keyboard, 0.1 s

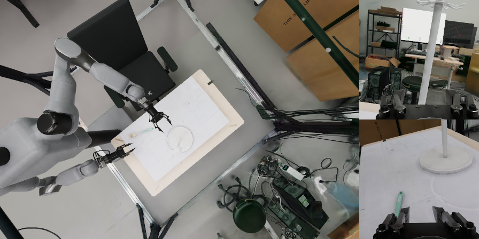R -357 974 -162, 76 51 40, 38 15 -91, 38. L -84 817 -33, 64 16 -75, -74 -14 -66, 65. Camera 1073, -1 100 4, 100 1 0

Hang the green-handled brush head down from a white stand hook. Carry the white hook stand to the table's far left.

R> d1 f1 w5 k1 q1 x1 L> d2 r1
